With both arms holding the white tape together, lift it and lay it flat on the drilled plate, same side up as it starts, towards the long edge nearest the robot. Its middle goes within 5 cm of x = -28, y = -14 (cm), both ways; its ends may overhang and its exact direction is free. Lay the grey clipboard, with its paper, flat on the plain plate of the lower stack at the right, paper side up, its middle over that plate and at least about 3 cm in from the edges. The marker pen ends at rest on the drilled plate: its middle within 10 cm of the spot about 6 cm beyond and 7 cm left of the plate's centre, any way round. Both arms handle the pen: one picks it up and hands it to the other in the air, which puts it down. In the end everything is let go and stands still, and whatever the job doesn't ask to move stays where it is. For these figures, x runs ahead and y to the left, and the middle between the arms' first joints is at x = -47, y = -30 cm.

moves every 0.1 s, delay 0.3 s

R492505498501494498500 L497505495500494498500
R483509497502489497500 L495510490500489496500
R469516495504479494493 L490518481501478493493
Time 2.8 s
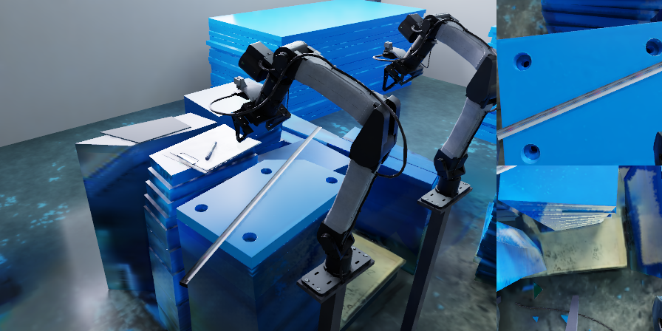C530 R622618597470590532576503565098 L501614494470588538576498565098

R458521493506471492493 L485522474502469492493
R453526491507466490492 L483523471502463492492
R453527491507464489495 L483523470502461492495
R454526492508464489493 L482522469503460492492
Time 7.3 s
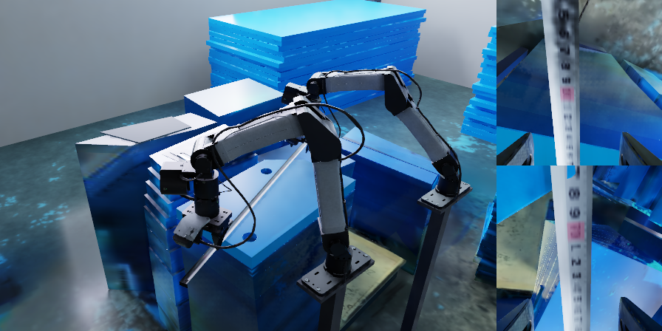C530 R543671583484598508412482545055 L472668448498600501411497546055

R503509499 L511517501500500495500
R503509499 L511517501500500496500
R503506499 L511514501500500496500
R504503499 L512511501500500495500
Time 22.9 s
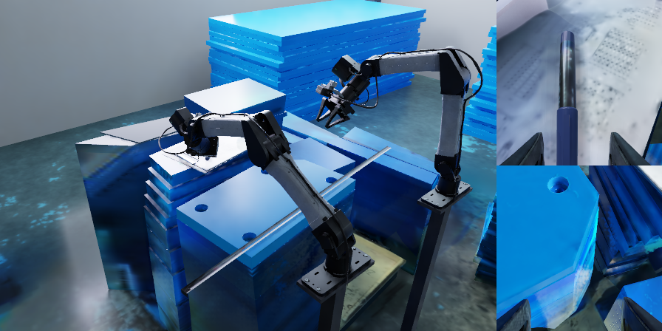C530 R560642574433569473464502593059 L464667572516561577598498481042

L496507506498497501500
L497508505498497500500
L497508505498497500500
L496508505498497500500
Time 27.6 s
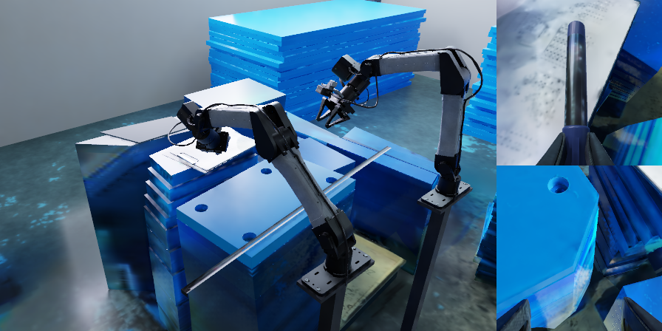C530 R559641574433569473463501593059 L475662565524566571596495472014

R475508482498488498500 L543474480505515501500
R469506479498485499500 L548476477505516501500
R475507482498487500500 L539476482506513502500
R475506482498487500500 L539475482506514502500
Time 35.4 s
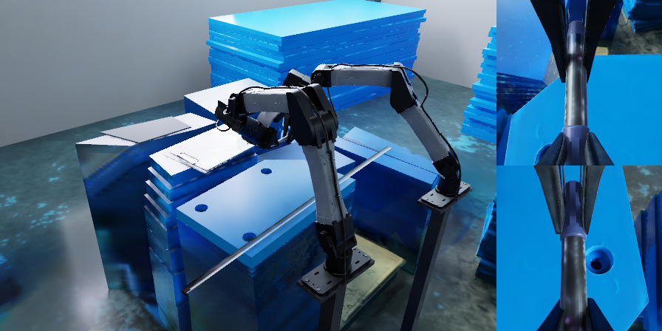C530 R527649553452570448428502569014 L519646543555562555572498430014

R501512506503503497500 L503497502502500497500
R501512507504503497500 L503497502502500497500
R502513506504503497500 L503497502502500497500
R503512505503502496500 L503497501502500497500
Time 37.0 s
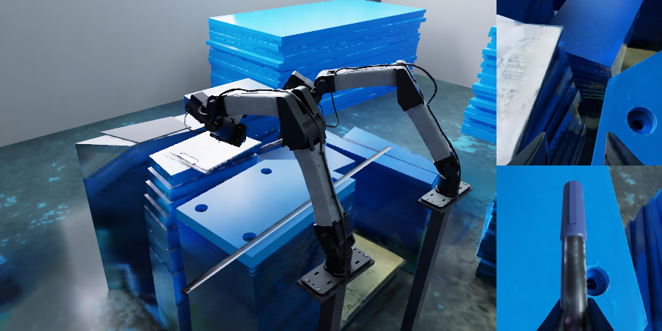C530 R522649546443567452434496575014 L488642546529559575590510458035

R477524458498533493500 L427534513493455490492
R479530468499530495500 L423529514495455492492
R481541477499526495500 L419521516497454496492
R488557494500519493500 L418516517498454498492
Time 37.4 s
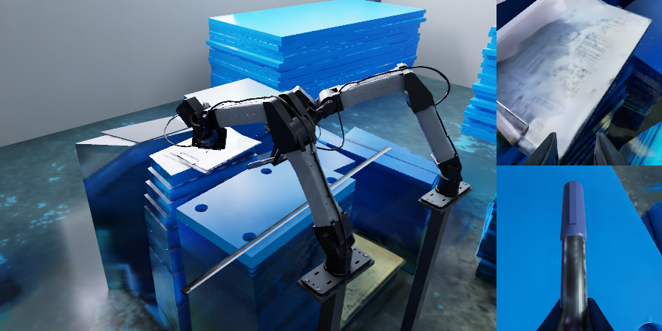C530 R514653524435567465451498587014 L467652554504559580600503493024

R494570504501513491500 L417515517498454499493
R498564508502508491500 L443509511498466500495
R500551506502505493500 L469503501498478500495
R499536503502503495500 L485494496498487501495
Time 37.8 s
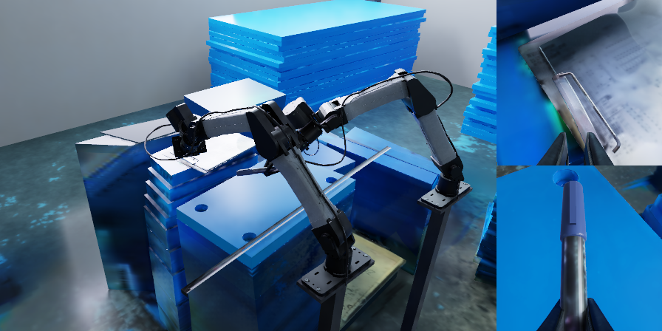C530 R509657514427565477469500595014 L443662561474562574594498534012

R499528502501502496500 L489488498499492503500
R499527502501502496500 L491490499499494503500
R500528501501502496500 L493493499499495503500
R500528501502501495500 L495495499499496503500
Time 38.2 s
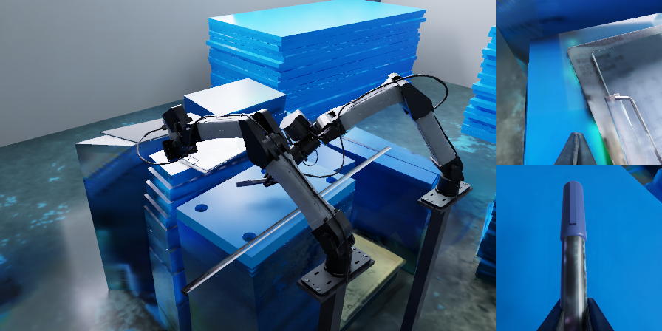C530 R509665515429567480474501597014 L434665563462564567585496552000

R500527501502501495500 L497498500
R500522501502501496500 L498498500
R500513500 L499497500
R499503499 L499498500
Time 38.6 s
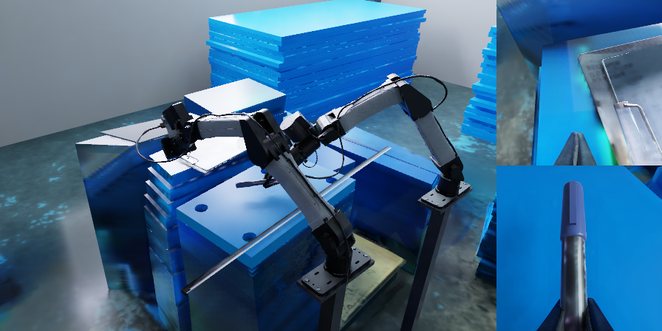C530 R509667515429568481475501597014 L432664563458564564583499556000

L500498501
L500498501
L500498501
L500498501
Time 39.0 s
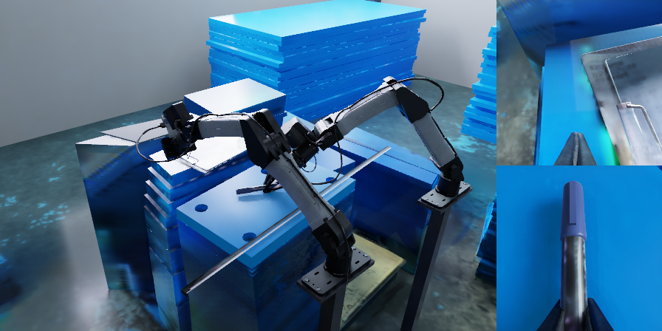C530 R509671516431570482476501597014 L432664563457564563583500556000

hold
hold
R500501499500499500528
R500500499500499500528
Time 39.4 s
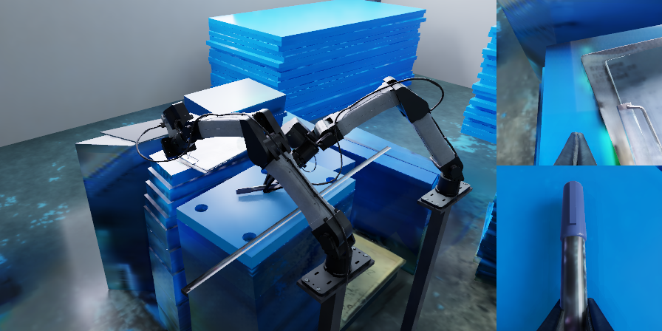C530 R509671516430570483476500597014 L432664563457564564583500556000

R500500499499499500515
hold
hold
hold
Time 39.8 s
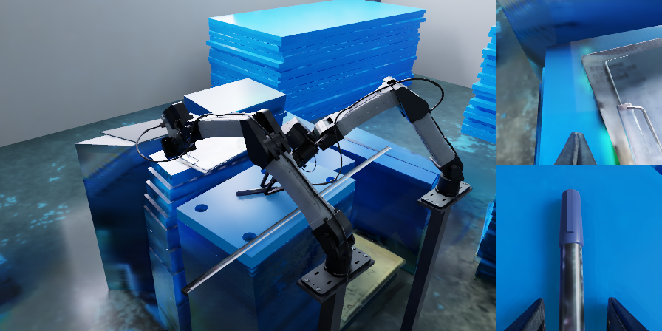C530 R509671516430570484477499597041 L432664563457564564583500556000

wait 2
R502493499
R503484500
R507468502
R509451503500501501500
R513445505500501503500 L497505503
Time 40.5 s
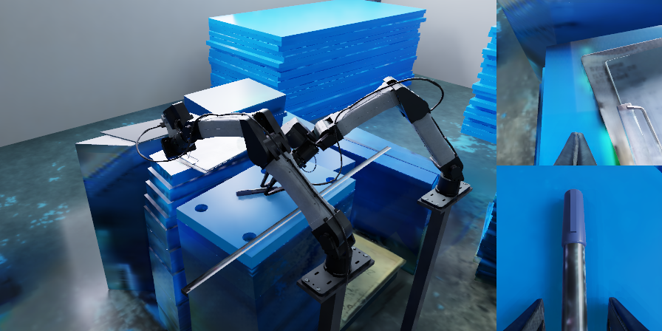C530 R509671516431570483476500597041 L432664563457564564583500556000

R512438506500501507500 L494510505
R518434521503499512500 L489523510
R526437537507497513500 L487538513
R529454557513494514510 L490545510498501497500
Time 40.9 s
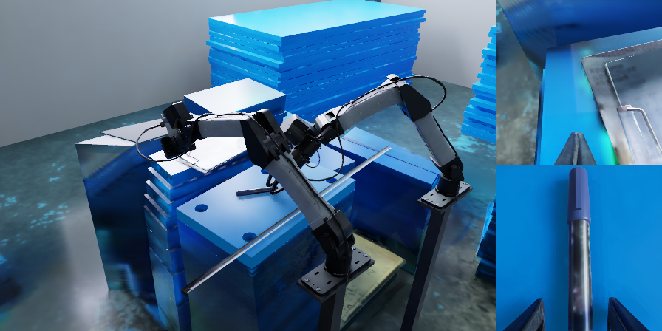C530 R514669516437576483476502597041 L431663563456563564583500556000

R524469573518492515510 L494543506498501497500
R524483578522489514509 L500530505
R525489575524486513505 L503518506
R526486571525485513508 L509511508
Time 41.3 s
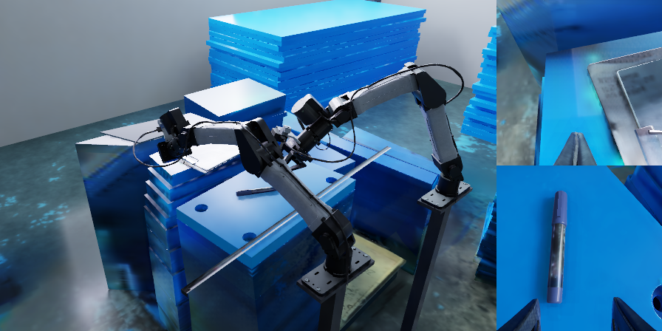C530 R520656527430570485473494596049 L427671567456563564583500556000

R525482569525484515506 L514512509
R525480568526483515508 L519515510498499497500
R526481567526483515506 L521516510497498496500
R526483565526483515508 L521512509497497497500
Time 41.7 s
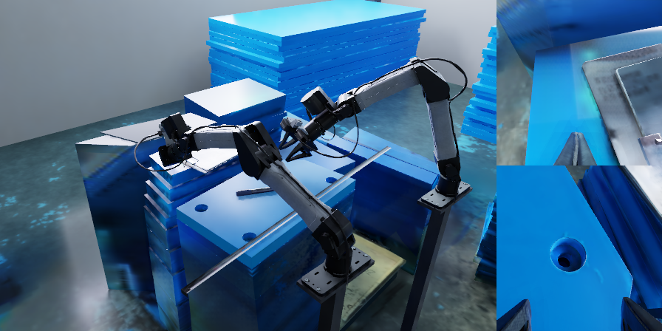C530 R527659553425565492466472590059 L428674570456561566583501555000

R525483564526482515506 L522508510498497497500
R525486563526482514508 L527508512498499496500
R524492562526482513506 L531508516498500496500
R521497563525482512508 L533508517498500496500
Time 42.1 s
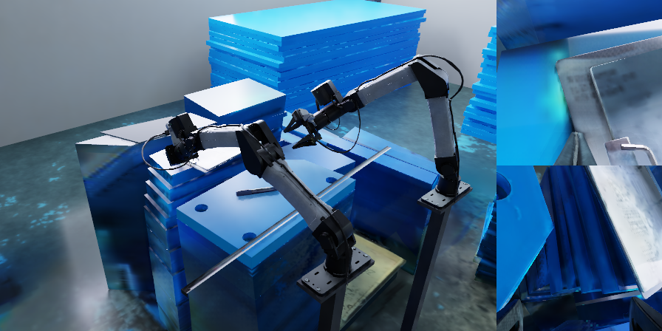C530 R533657579418556496461448576070 L432676574455561566583501555000

R518492565526483513506 L533508517498500496500
R516486565528482516508 L532508515498500496500
R515486563530482517506 L531508514498500496500
R506492545531481517500 L531508513497500496500
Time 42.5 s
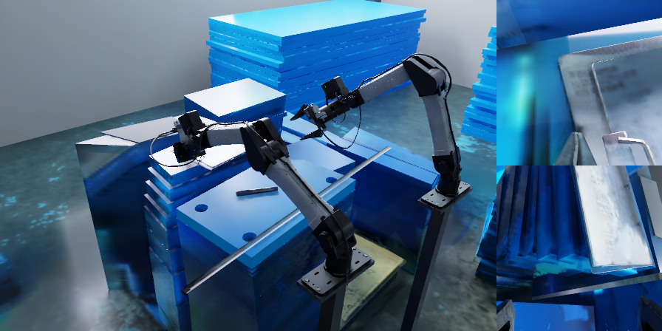C530 R542659602413549495457430557080 L438676580455561565583502556000

R499498529531481517500 L531508514497500496500
R491503510530482516500 L531508514497500496500
R486506500529483515500 L531508514498500496500
R491501498520488510500 L523508508498499496500
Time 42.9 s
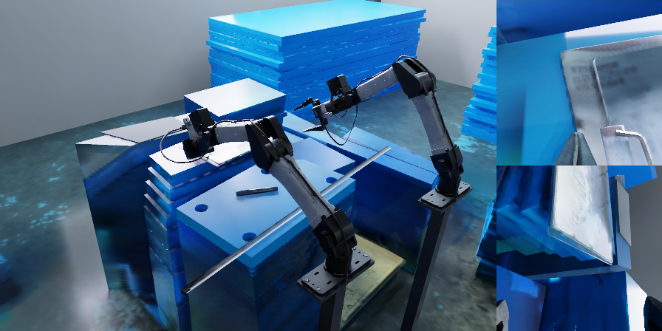C530 R546661623407537494463412531087 L445676586455561565583502556000

R495494498512493506500 L516508503498499496500
R497485499508496505500 L509508498497499496500
R497482500506498504500 L505508495497499497500
R497484501505499503500 L505507495497499497500
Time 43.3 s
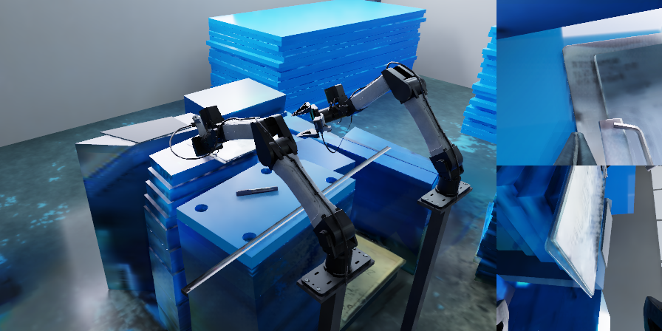C530 R543667624405529487470405505087 L452676591456561566583501555000

R497485501504499503500 L504508495497499497500
R498486501504499503500 L504507495497499497500
R499489500503500502500 L504507496498499498500
R500491500 L503507497
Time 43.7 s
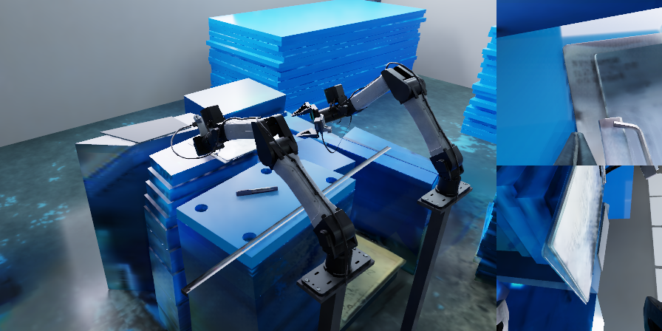C530 R542666624405528486472404501087 L453676591456561566583500555000

R500492500 L502507497
R500492500 L502507497
R500492501 L501507498
R500493501 L501507499
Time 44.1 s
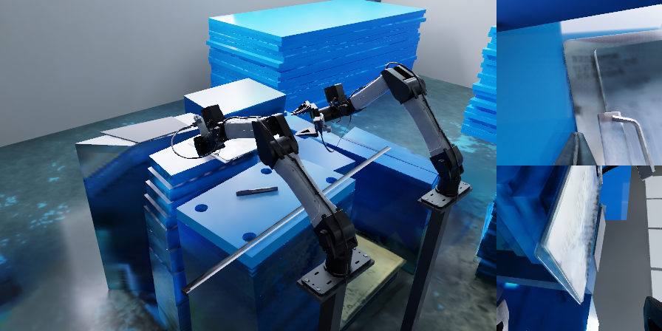C530 R542665624405527486473404499087 L454676591456562565583500556000

R500494501 L500507499
R500496501 L500507499
L500507499
L500507499
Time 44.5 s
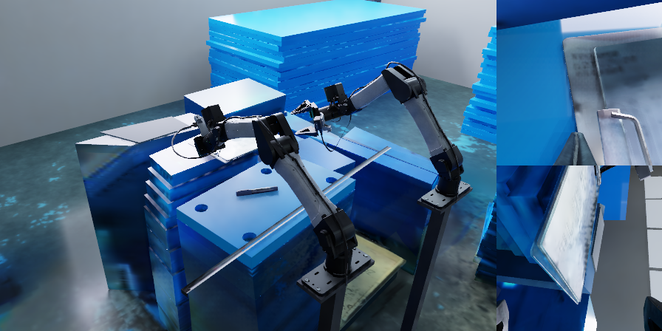C530 R542664624405526486474404498087 L454676590456563565583500556000

L500506499
L500506499
R497506499499501503500 L499503498
R494511497499502507500 L497498497
R490529491494504510500 L491491491
R488552486487505511500 L485483486
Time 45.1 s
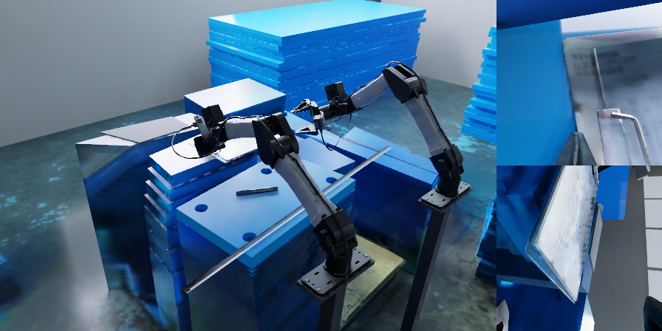C530 R541662624404525487476403496087 L454676590456563565583500556000

R484569486481505506500 L486470481500501500505
R491572491477504496500 L486470484501501501505
R490560496480504497500 L485460481503501503505
R494539501487504499500 L487458486504502504505
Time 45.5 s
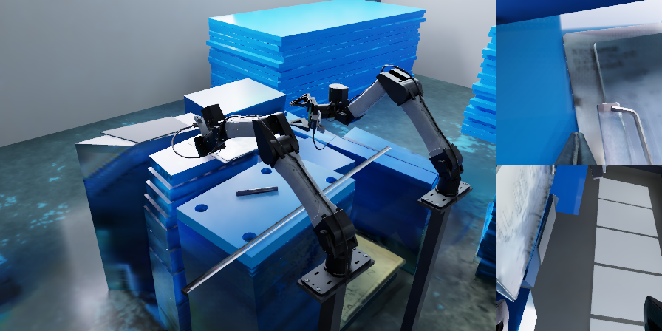C530 R536656622401501489501402481087 L455676589458565563583499556000

R490539501488504498500 L491450479505506505510
R486536501490503497500 L494443473507509506510
R484533499492502497500 L495438473508511507505
R484533499492502496500 L496433473510513509514
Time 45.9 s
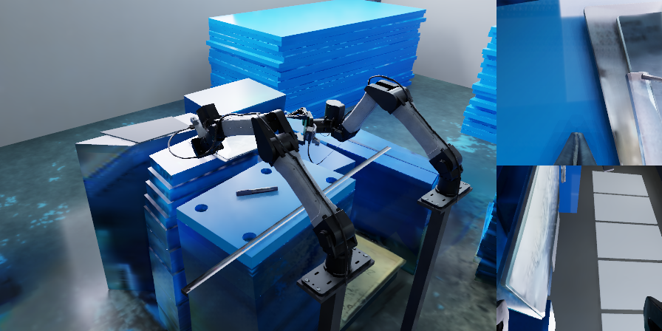C530 R533666620400497491503400492087 L454676582461569560583498556002

R484534499493502496500 L500436472511516509514
R483534497493501495500 L503443471510517508507
R482537496492501495500 L503445470510518508514
R482538495492500494500 L504446470510519508514
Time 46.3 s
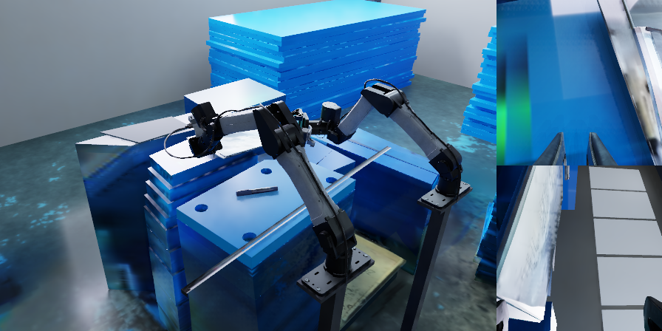C530 R528666621400495493506400493087 L455669571466569564587496550019

R483540495492500494500 L505447473510518509507
R488540495492500494500 L503452482509515509500
R493541495492500493500 L504456486508513508513
R496542496492500493500 L504460486507512507513
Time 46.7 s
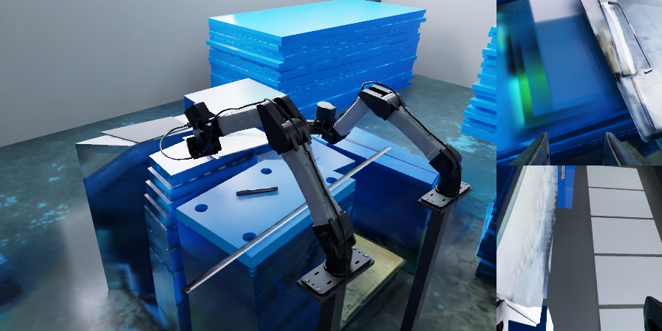C530 R523665621400494494507401492087 L457662559475566571592494538036

R497543496492500493500 L502462485507511507507
R497542495492500493500 L499460486508510508500
R498543495492500493500 L499461489508509508500
R499540495492500493500 L499463491507508508500
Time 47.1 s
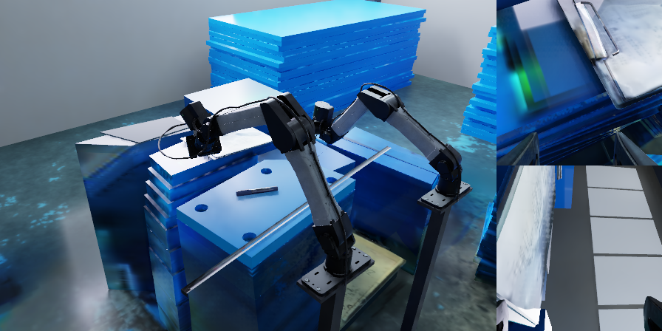C530 R521665621400493494507401492087 L459658554483565574596493528048

R500529495494499495500 L499465492506507507500
R501515498497499497500 L498465492506506507500
R503503501 L497465491507506508500
R503496502 L497464492507506508500
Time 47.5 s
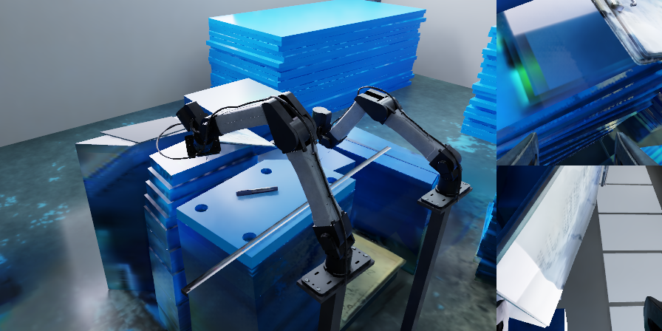C530 R520673620400498495502400498087 L460655550487563576597493522049

R503495502 L496466494507505508500
R503495502 L496467497506504508500
R503496502 L496469499506503507500
R502496502 L495469499506502507500
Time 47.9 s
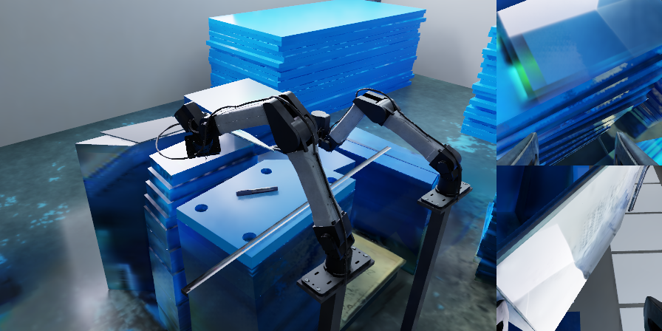C530 R520677619400500494500400500087 L461654548490563577598493519049

R501496501 L495469499506502507500
R501496501 L495469499506502507500
R501495501 L495472499505502506500
R500495501 L495480500504501505500
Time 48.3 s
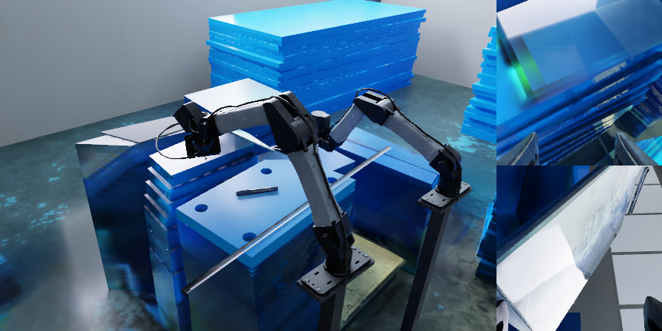C530 R520677619400500494500400500087 L461653547490562578598493518049

R500494501 L496487502503501504500
R499494501 L496492502502501503500
R499494501 L496493502
R499494501 L497494502
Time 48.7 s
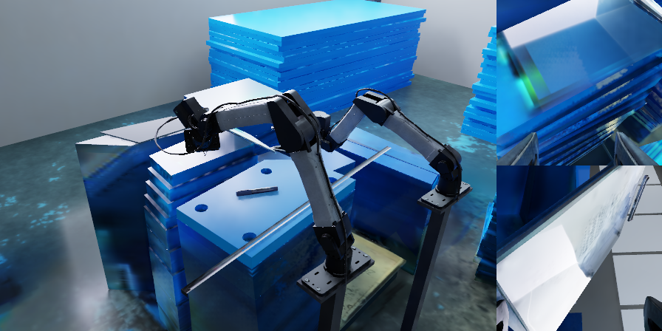C530 R520677619400500494500400501087 L461648546489559580599496516049

R500494501 L498498501
R500494501
R499495501
R499495501
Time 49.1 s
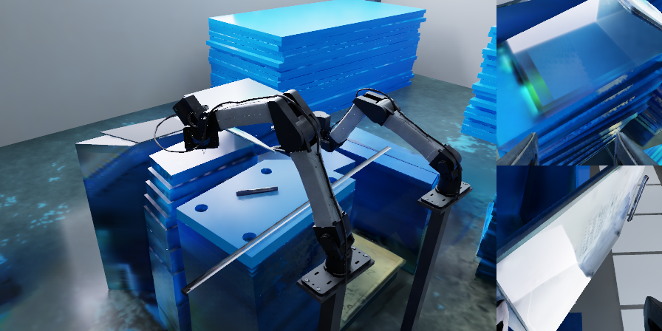C530 R520677619400500494500400501087 L460646547489557581599498515049

R500495501
R500495501
R499495501
R499496500
R499497500
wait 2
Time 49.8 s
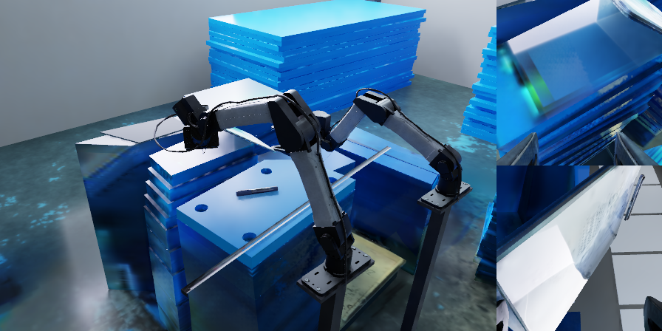C530 R520677619400500494500400500087 L460646547488557581599499515049

hold
R500497500
R501496501
R502493502
R503490503
R504489502
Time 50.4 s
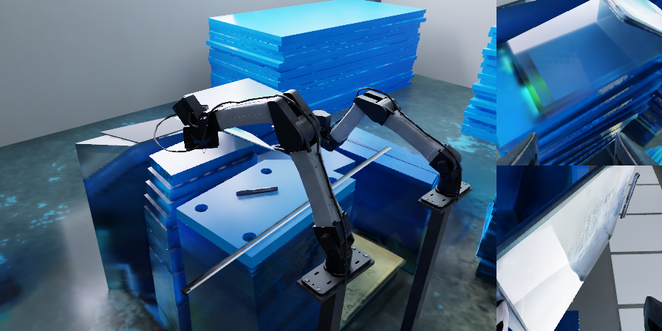C530 R521676619400500494500400500087 L460646547488557581599499515049

R503491501
R503495499
R503500498497499498500
R503504498497499497500
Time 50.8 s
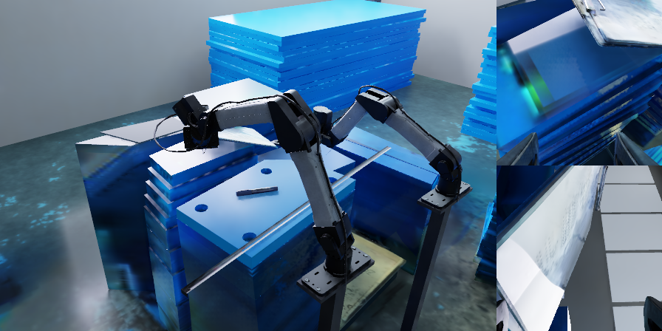C530 R521671621400498495503400498087 L460646547488557581599499515049

R504507498496499496500
R504507498495499496500
R504507498496499496500
R503505499496499496500
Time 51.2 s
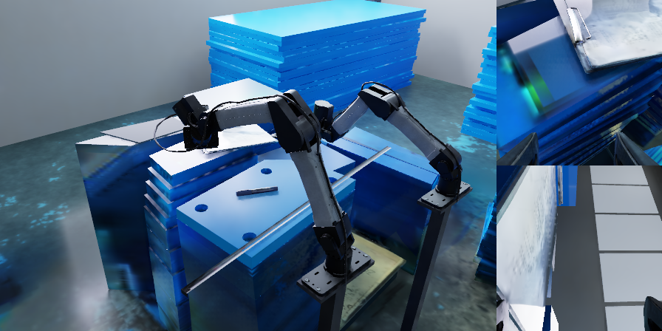C530 R521664622400496495505400496087 L460646547488557581599499515049

R503501499496499497500
R505497499497499498500
R506495499497500498500
R514499500497500497500
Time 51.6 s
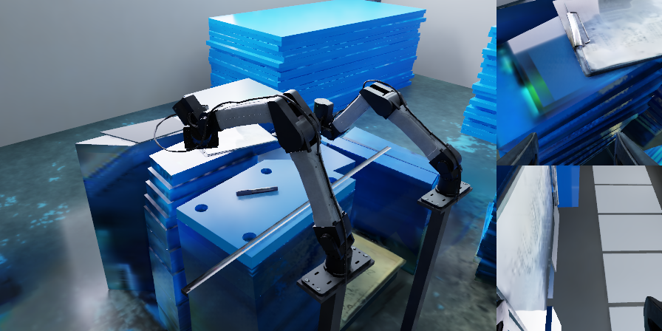C530 R521663622400497495503400497087 L460646547488557581599499515049

R522503501497500497500
R519508503497500497500
R519509504
R518509502
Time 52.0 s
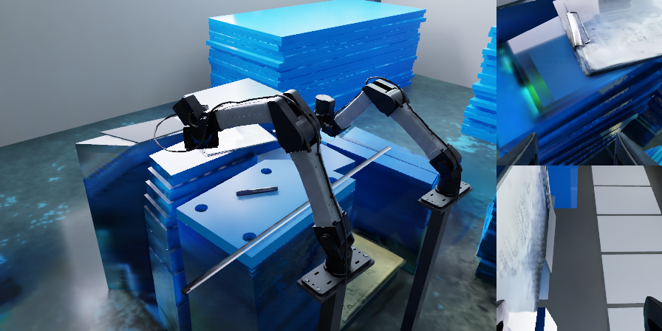C530 R523660621400498494503400497087 L460646547488557581599499515049

R518507501
R514505502
R513505502
R512505501
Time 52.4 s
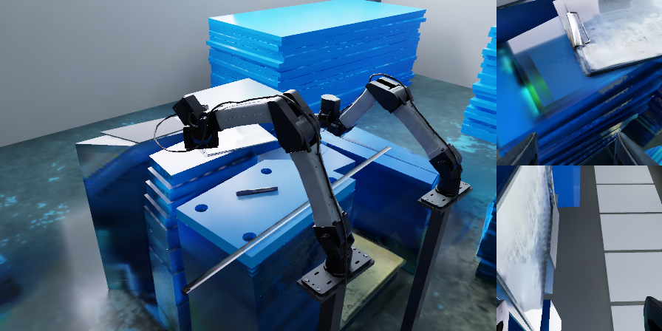C530 R529660621400499495501400499087 L460646547488557581599499515049

R513506501
R513506502
R513506502
R512506502
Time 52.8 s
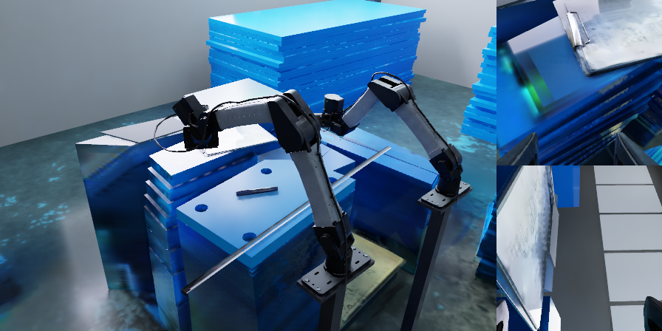C530 R532660622400499494501400498087 L460646547488557581599499515049

R509507501
R507507500
R505507500
R505506501
